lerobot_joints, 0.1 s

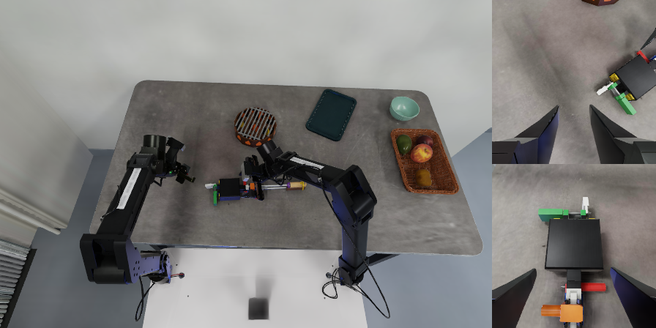R joints 36 113 76 -26 -35 -49, 305 44 52, -7 64 -77, 100 9 -2, 87. L joints -1 76 59 -45 16 25, 317 252 147, 43 -26 -87, -51 -86 1, 32. Camera -126 47 979, 49 -1 -87, 1 -100 2
{"right_j1.pos": 36.3, "right_j2.pos": 113.5, "right_j3.pos": 76.2, "right_j4.pos": -25.6, "right_j5.pos": -35.4, "right_j6.pos": -49.4, "right_grip.pos": 99, "left_j1.pos": -1.3, "left_j2.pos": 75.6, "left_j3.pos": 58.9, "left_j4.pos": -44.7, "left_j5.pos": 16.0, "left_j6.pos": 25.2, "left_grip.pos": 37}

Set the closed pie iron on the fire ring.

{"right_j1.pos": 37.0, "right_j2.pos": 115.2, "right_j3.pos": 76.6, "right_j4.pos": -23.9, "right_j5.pos": -35.1, "right_j6.pos": -48.0, "right_grip.pos": 100, "left_j1.pos": -1.3, "left_j2.pos": 75.6, "left_j3.pos": 58.9, "left_j4.pos": -44.7, "left_j5.pos": 16.0, "left_j6.pos": 25.2, "left_grip.pos": 38}
